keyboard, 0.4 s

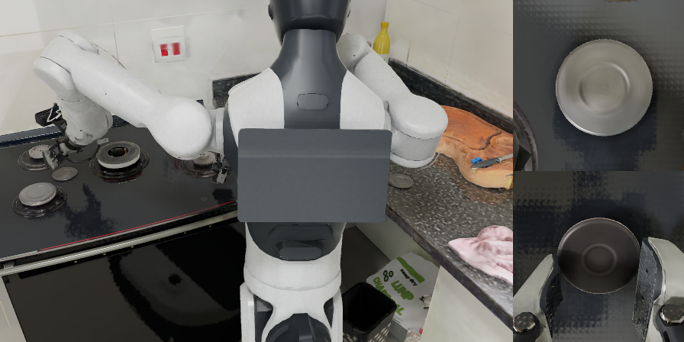R -108 845 1258, -30 95 -1, -5 -1 100, 40. L -590 810 1317, -58 70 41, 61 3 80, 87. Camera 856, 0 55 84, 100 0 0

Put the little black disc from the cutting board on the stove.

R> d3 f9 w1 x11
